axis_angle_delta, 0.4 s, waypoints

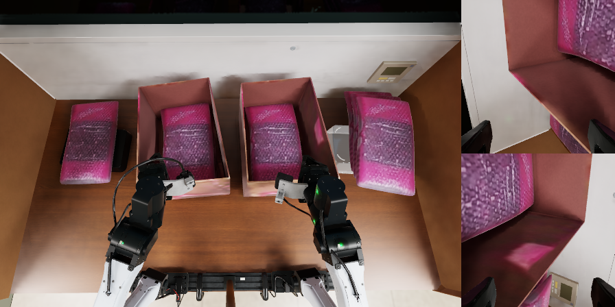R 335 -216 347, 84 4 -53, 53 1 85, 62. L 340 193 363, 86 7 -50, -50 -7 -87, 62. Camera 127 -2 1064, 33 0 -94, -1 -100 0

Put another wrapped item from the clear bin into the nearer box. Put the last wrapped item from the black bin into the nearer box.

right position: -5.6 -7.2 -1.8; rotation: 0.01 -1.00 0.09 12.2; gripper: 6.2
left position: -1.4 10.4 -2.1; rotation: 0.10 -0.70 -0.71 13.4; gripper: 6.2
